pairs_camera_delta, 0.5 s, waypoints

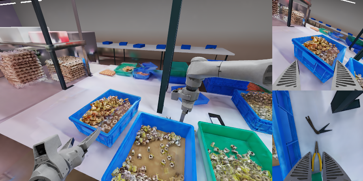R 298 197 718, 0 86 51, 52 -43 73, 36. L -232 206 503, 0 -13 99, 94 -34 -5, 119. Base. Camera 594, 0 -87 -50

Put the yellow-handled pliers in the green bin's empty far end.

R: position x=+1 y=+8 z=+5 rotation rx=-0.1 ry=+0.2 rz=-0.4 grip=-1 | base forward=+0 left=+0 turn_left=+0.0
